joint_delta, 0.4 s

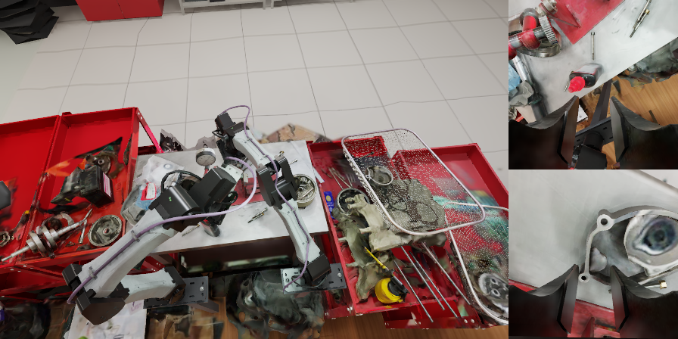R joints 26 145 130 -53 -1 6, 484 16 29, 32 19 -93, 36 -93 -6, 37. L joints -53 70 80 -71 -18 -11, 185 60 247, 52 -19 -83, -56 -81 -17, 37. Camera -130 -44 974, 51 -2 -86, -9 -100 -3

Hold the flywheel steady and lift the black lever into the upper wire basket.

R347380358541271450494 L482520485539508515491
